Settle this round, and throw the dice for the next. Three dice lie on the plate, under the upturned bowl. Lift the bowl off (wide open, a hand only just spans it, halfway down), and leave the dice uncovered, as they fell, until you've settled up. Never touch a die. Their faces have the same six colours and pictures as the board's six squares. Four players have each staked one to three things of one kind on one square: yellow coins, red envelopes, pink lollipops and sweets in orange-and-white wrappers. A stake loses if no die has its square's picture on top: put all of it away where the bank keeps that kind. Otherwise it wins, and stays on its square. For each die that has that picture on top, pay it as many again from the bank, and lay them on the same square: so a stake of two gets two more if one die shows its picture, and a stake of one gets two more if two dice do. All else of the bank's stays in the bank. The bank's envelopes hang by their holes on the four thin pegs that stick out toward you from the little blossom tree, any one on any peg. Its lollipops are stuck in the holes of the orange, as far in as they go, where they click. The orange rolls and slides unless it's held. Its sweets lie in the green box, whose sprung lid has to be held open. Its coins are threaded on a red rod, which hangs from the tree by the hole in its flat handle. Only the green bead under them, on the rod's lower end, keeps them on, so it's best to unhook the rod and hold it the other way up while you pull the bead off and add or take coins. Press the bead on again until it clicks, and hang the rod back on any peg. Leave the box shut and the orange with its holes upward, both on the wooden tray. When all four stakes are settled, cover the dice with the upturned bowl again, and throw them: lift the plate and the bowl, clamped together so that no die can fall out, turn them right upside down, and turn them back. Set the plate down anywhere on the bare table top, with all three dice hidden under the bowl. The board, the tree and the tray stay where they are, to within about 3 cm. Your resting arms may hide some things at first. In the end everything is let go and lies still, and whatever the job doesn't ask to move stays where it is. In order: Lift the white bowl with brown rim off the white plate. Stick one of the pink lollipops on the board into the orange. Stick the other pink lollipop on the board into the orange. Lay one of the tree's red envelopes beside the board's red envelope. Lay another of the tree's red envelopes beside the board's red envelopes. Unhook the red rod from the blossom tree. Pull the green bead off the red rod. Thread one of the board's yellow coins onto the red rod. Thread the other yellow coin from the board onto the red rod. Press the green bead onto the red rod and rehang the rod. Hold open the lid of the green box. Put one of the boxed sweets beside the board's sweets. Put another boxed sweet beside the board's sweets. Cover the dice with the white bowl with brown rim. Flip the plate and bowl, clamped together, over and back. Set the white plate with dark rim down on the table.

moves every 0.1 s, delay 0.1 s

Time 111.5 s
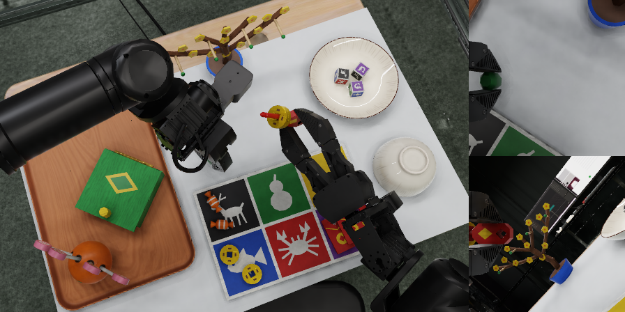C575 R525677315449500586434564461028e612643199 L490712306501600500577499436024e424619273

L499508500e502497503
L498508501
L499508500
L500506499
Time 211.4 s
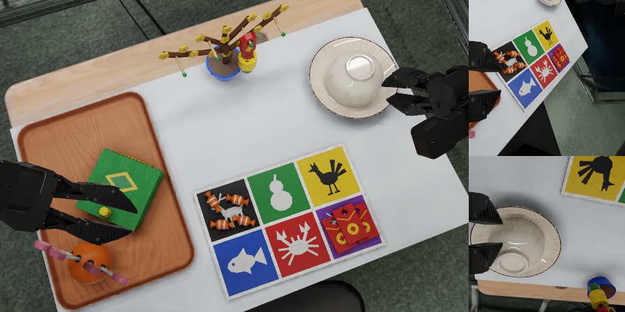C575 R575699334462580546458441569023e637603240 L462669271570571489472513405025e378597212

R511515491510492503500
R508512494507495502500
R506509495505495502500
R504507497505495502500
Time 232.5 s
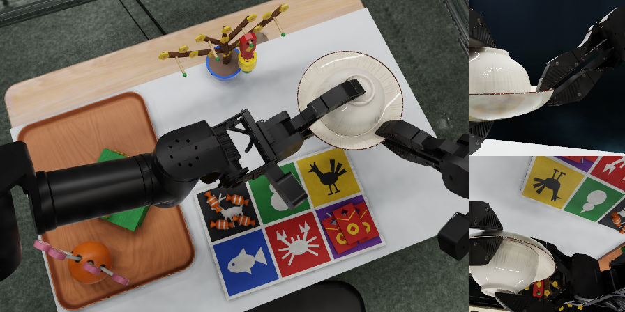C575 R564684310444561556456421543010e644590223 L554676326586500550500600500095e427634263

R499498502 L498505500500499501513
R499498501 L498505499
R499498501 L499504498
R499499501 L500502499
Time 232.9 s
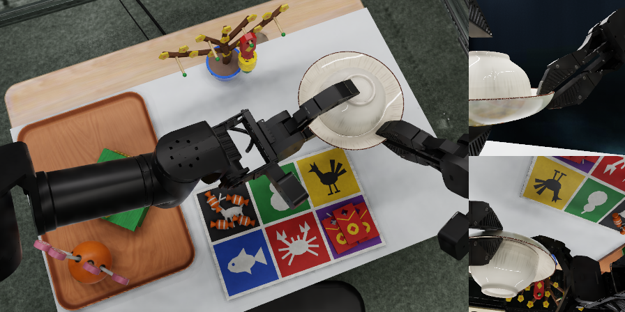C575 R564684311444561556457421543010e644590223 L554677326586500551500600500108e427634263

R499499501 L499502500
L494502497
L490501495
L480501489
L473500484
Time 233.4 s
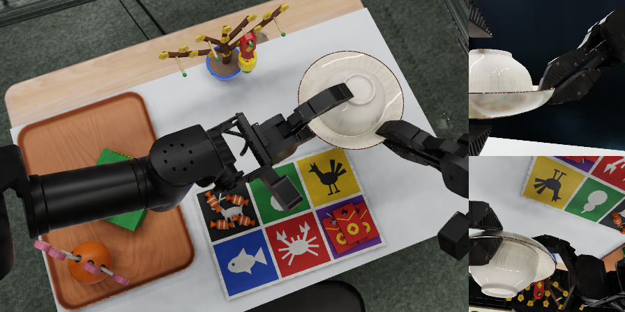C575 R564684311444561556457421543010e644590223 L549677323586500551500600500108e423634261

L482501489
R500500501 L483499488
R500501502 L475498484
R500502501 L476502488
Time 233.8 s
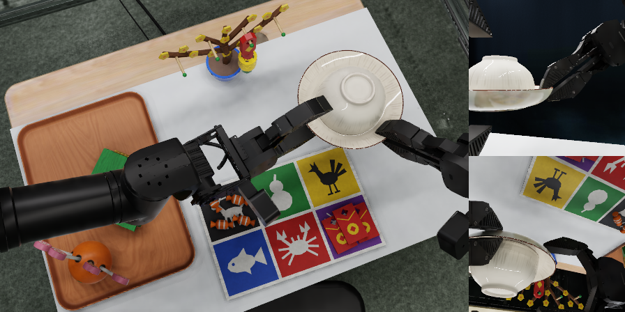C575 R564684311444561556457421543010e644590224 L539678318586500551499600500108e414632257

R501507507 L479500486
R502512512 L474499483
R502510511 L478502486
R502513514 L479500486
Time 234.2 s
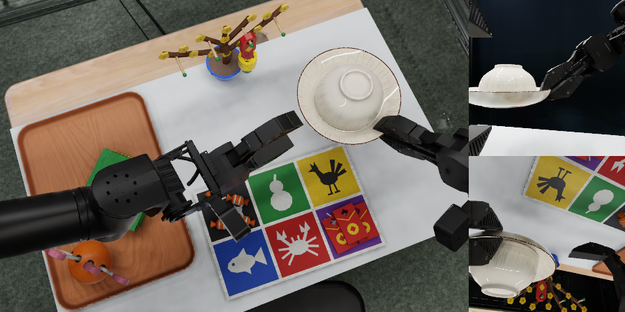C575 R564687315444561556457421543010e643594227 L529678312586501551499600500108e406629251

R502518520 L474498483
R502513516 L480501488e485496485
R502513517 L490500491e491499489
R502519521 L490497494
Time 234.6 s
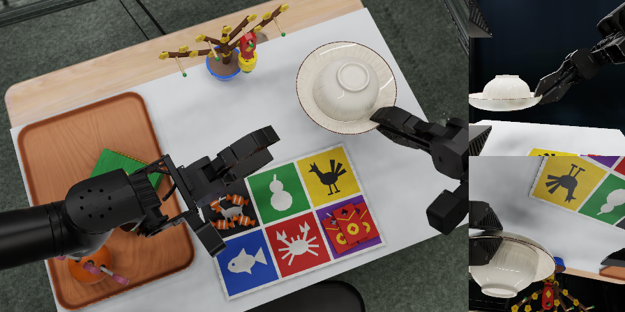C575 R564693321443561556457421543010e640600232 L522678307586501551499600500108e400627246

R504523525 L492499497
R503523524 L498499499
R502524518
R502524511
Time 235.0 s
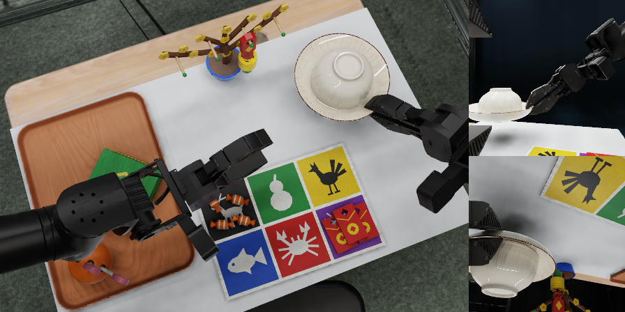C575 R565702331443560556458420543010e636607238 L520678306586501551499600500108e399626245

R501518504
R501515500
R500515498
R501517496
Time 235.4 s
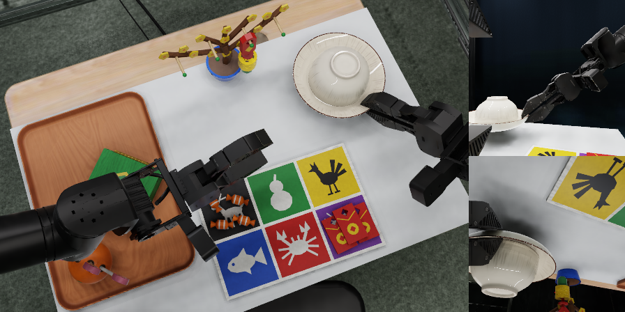C575 R565707333444560557458420543010e633611241 L520678306586500551499600500108e399626245

R500514496
R501509497
R500508497
R501510496
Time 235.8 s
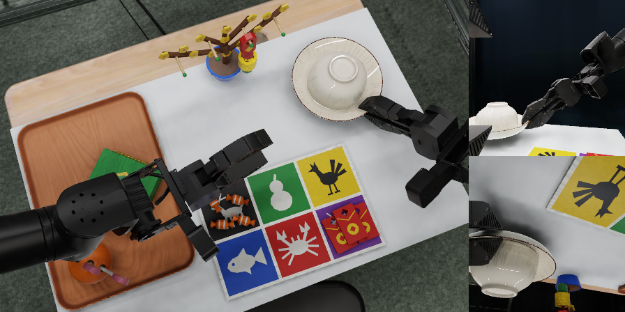C575 R565711333444560557458420543010e632614242 L520678306586500551500600500108e399626245

R500511496
R500510496
R500508497
R501507496
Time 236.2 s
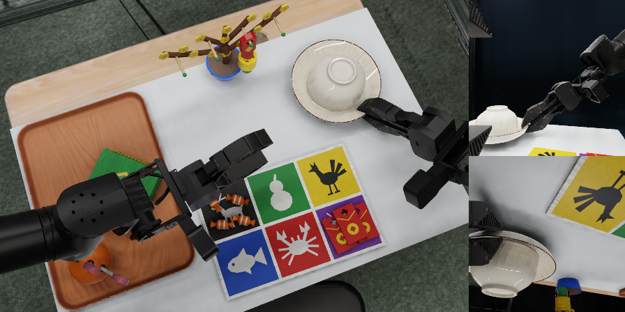C575 R565714333444560556458420543010e631615243 L520678306586500551500600500108e399626245

R501505496
R500504496
R500504497
R500504497
R500503496
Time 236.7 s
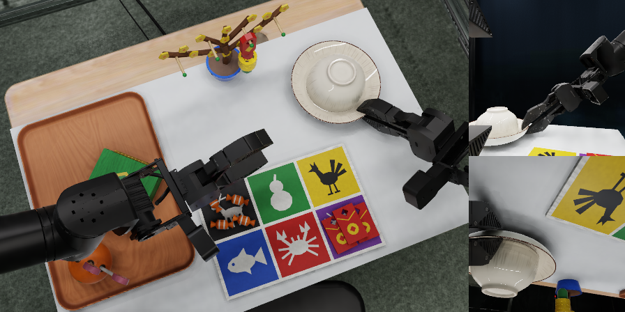C575 R566715332444560556457420543010e630615243 L520678306586500551500600500108e399626245

R500502497
hold
hold
hold
R500501499500499500514
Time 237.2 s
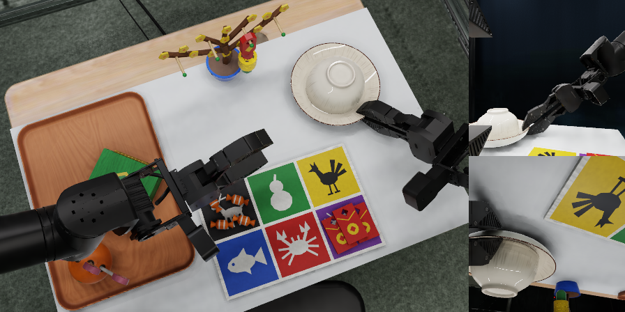C575 R565715332444561556457420543010e630615243 L520678306586500551500600500108e399626245

R500501500500500500512
R501502500500500500509
R501502499
R501502499
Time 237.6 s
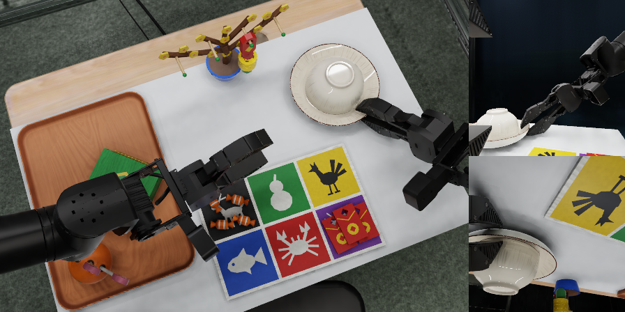C575 R565715332443560556457420542020e630615243 L520678306586500551500600500108e399626245

R501502499
hold
R502498498
R504495496
R507489493
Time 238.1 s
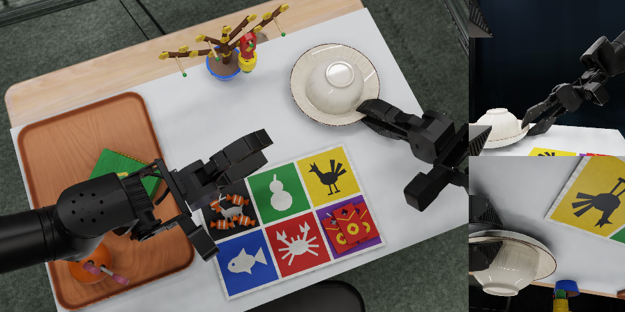C575 R566714331443560556457420542020e631614242 L520678306586500551500600500108e399626245

R509485490
R512478488
R513473487
R514467487
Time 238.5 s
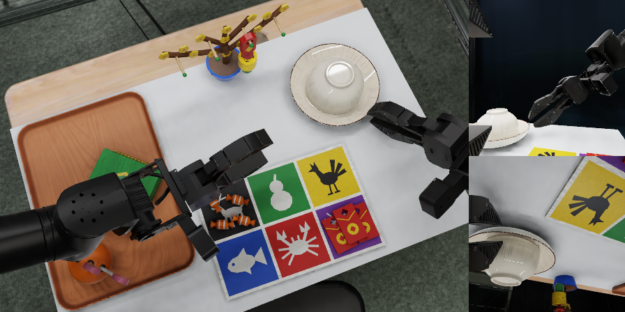C575 R571706327443560556456420542020e636607237 L520678306586500551500600500108e399626245

R513463487
R509469492
R506478495
R502489498
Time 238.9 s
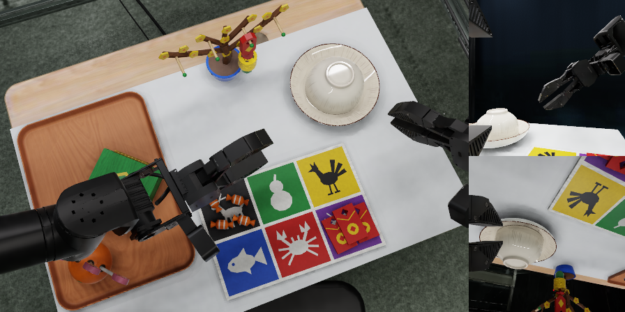C575 R575695322443560556457420542020e641599231 L520678306586500551500600500108e399626245

R501495500
R499498501
R499498501
R499498501
R499498501
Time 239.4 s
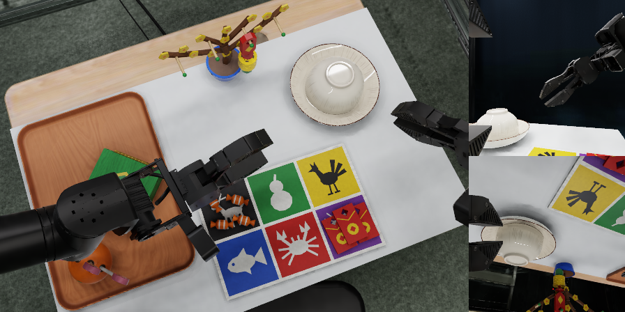C575 R575694322443560556457420542020e641598230 L520678306586500551500600500108e399626245

hold
hold
hold
hold
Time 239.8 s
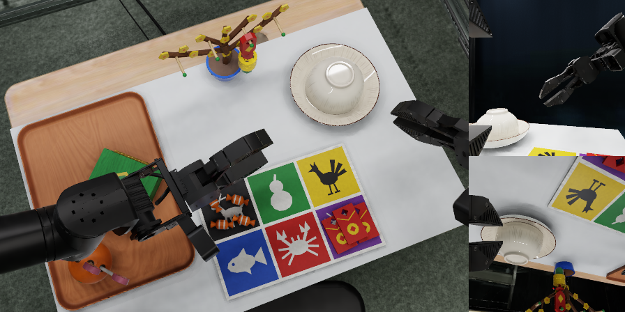C575 R575694322443560556457420542020e641598230 L520678306586500551500600500108e399626245

hold
hold
hold
hold
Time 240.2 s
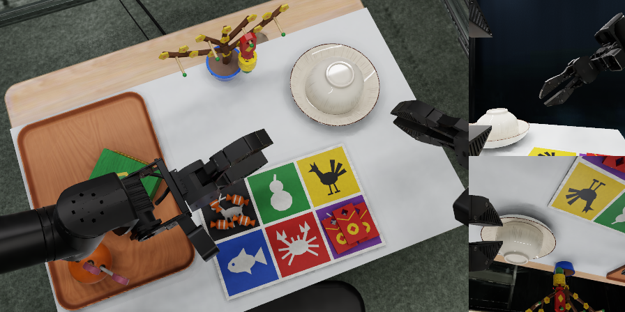C575 R575694322443560556457420542020e641598230 L520678306586500551500600500108e399626245

hold
hold
hold
hold
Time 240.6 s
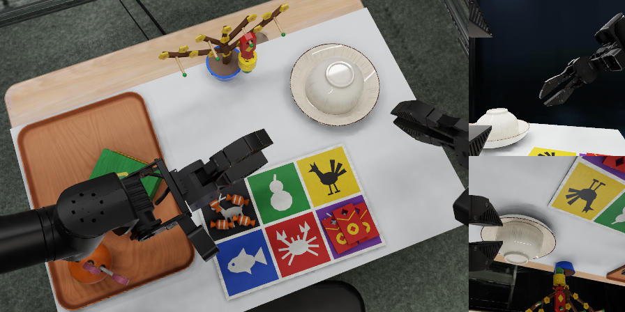C575 R575694322443560556457420542020e641598230 L520678306586500551500600500108e399626245

hold
hold
hold
hold
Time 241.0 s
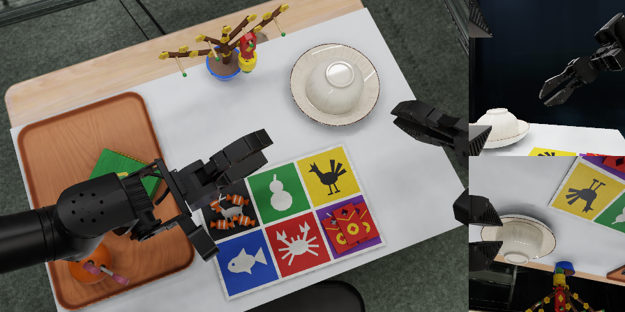C575 R575694322443560556457420542020e641598230 L520678306586500551500600500108e399626245

done
